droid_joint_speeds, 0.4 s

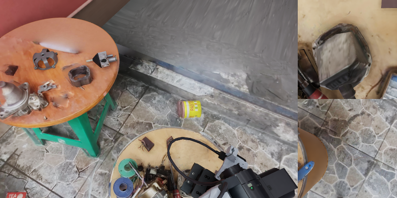R joints -14 77 97 -84 -6 -12, 274 -360 292, 45 0 -90, -1 -100 0, 98. L joints -69 141 139 -84 -23 -37, 236 -123 102, 39 8 -92, -46 -84 -27, 89. Camera 100 18 705, 55 -1 -83, -2 -100 0

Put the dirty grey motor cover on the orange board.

[0.00, 0.00, 0.00, 0.00, 0.00, 0.00, 0.00, 0.10, -0.04, -0.42, 0.37, 0.01, 0.06, 0.09]
